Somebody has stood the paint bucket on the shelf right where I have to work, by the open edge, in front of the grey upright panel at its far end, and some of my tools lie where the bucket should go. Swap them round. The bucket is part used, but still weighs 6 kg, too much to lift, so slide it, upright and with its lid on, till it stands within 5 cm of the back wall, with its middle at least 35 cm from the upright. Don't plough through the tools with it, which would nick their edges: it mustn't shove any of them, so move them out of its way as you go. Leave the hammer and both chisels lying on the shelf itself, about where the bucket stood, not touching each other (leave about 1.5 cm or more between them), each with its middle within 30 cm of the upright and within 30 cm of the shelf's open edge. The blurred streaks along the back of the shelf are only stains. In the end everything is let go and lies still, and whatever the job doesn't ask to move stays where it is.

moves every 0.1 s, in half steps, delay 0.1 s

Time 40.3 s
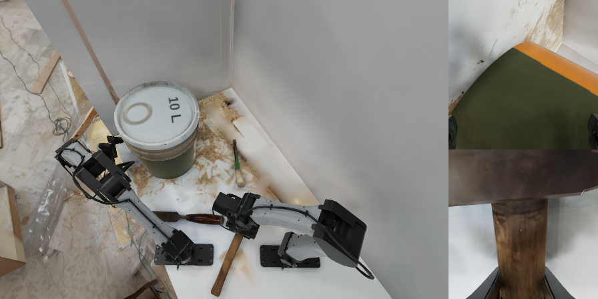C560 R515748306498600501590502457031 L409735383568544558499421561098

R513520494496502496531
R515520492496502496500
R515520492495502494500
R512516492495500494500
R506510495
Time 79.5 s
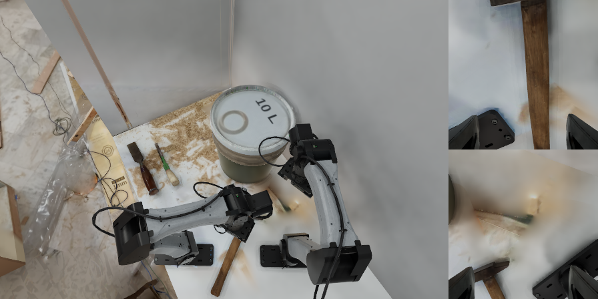C560 R558704331512599509573498431070 L511728301503600506586500449066

R493502504498496507500 L544486528523484487500
R493502504500496506500 L525486528516488491500
R494500502 L520486525515492492500
L516486524513494494500
L516486521512496495500
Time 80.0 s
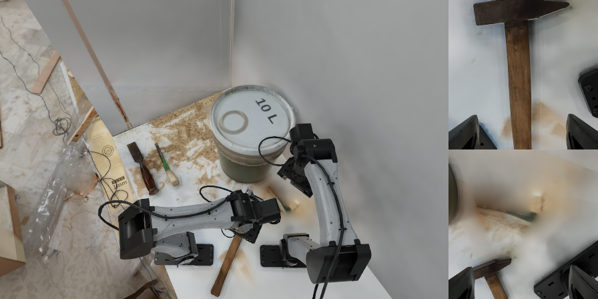C560 R557704331509599509574500433070 L514727303505599511589500454066

L513490518510498496500
L508494512507500499500
L502498506
hold
hold
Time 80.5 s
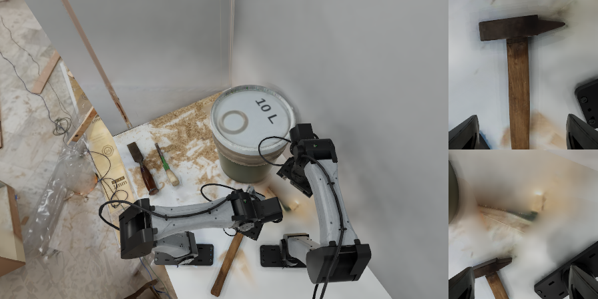C560 R557704331508599509574500433070 L516726305507598516589501455066

hold
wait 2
L494550500483498507500
L489598499466498516500
L489632496464498516500
L491638490470502511500
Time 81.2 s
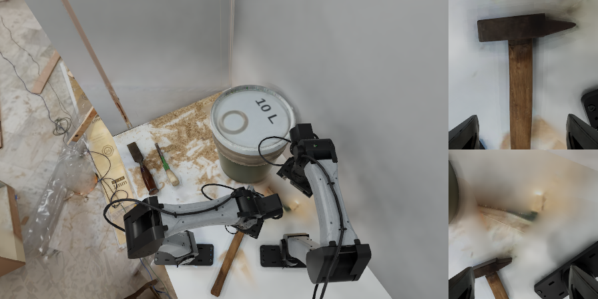C560 R557704331508599509574500433070 L515734307501600510591503458066

L505596485482506497500
L515564490489506491500
L516536494495504488500
L507526493495502491500
L499520493495502497500
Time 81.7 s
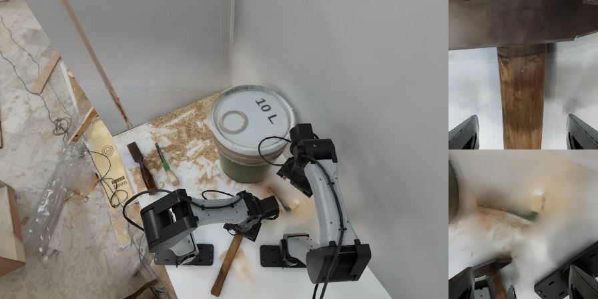C560 R557704331508599509574500433070 L515749306499600502590502457066

L495516491494502500500
L491514490493502501500
L488512489494502502500
L485512489493502504500
L485512489493502504500
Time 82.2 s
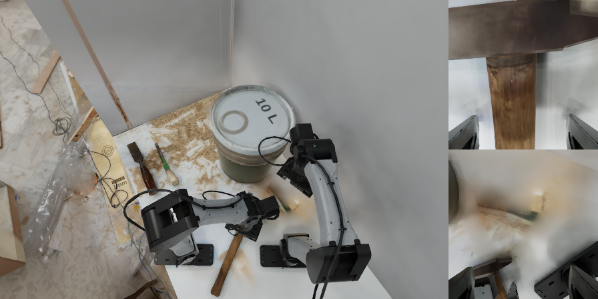C560 R557704331508599509574500433070 L516750306501600502590500457066

L486510491494500502460
L492506494496500501460
L496502496499500501460
L499500499500500500472
L499500499500500500473
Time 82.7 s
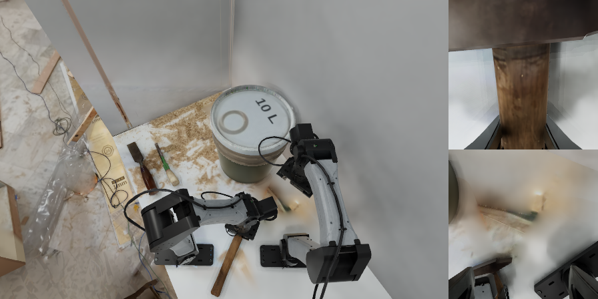C560 R557704331508599509574500433070 L515751305499600500590501456028

L499500499500500500473
L499474499
L499446501
L492420509
L491396524
L500412527505500493490
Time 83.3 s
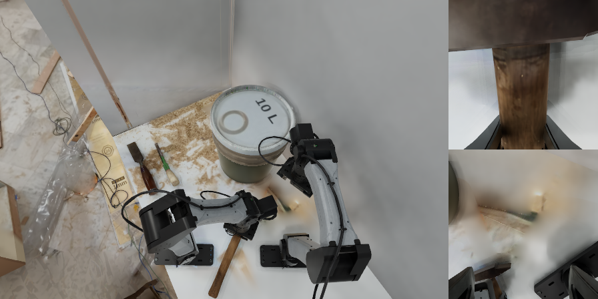C560 R557704331508599509574500433070 L513745305497600497590501457028

L502440517504502496490
L498468504
L501476504
L508476506504502496490
L514476509505502493490
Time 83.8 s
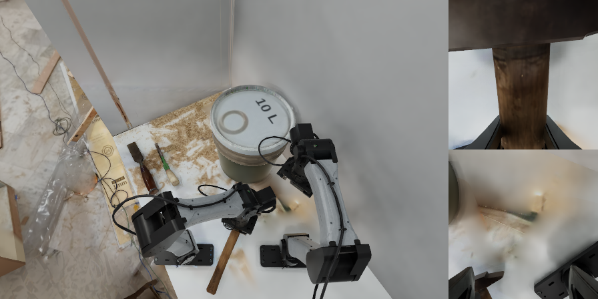C560 R557704331508599509574500433070 L511740307496600496590502457028

L514478509505500493490
L511482509505500493490
L505490506
L501496504
hold
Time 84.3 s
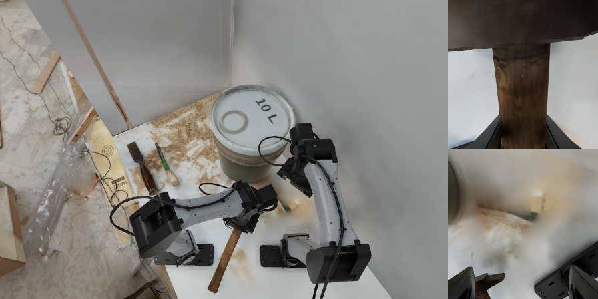C560 R557704331508599509574500433070 L513738307499600498590500456028

hold
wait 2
L482486510503488500490
L465470518501478499490
L427448532500458500490
L400434541500444503490
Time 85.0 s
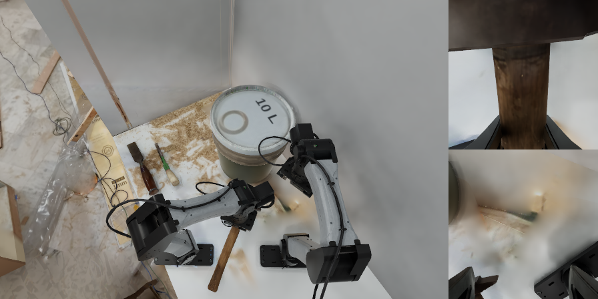C560 R557704331508599509574500433070 L510735310501600499592499462028

L376432551497430505490
L368434556494424508490
L375442573491430508490
L390448587493440507490
L409460605493456504490
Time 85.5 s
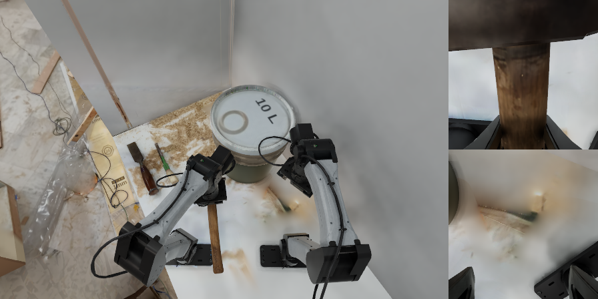C560 R557704331508599509574500433070 L487720325502600501599498515028

L422472620491468502490
L428486630493478501490
L432496638494484500490
L434510636497488500490
L433520639497492500490
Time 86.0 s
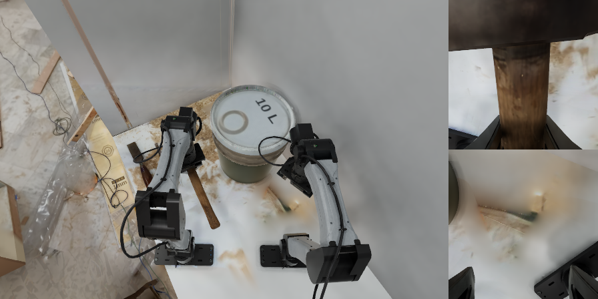C560 R557704331508599509574500433070 L469714355500600499591500542028

L435536638499494499490
L438548638499496499490
L444566635
L449576633500498500490
L461594628
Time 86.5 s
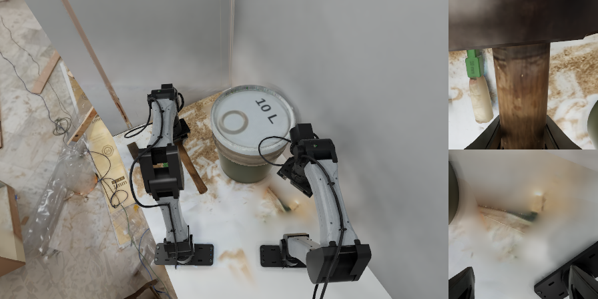C560 R557704331508599509574500433070 L457722381500600498589501546028

L469606621
L483612601
L492612585
L498594549
L502576530
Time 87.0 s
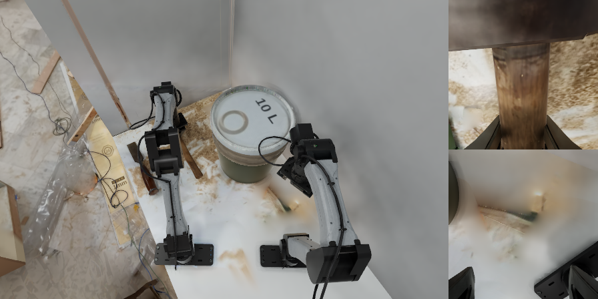C560 R557704331508599509574500433070 L451743402500600497589501546028

L505552514
L504544507
L504542502
L503538497
L504532496
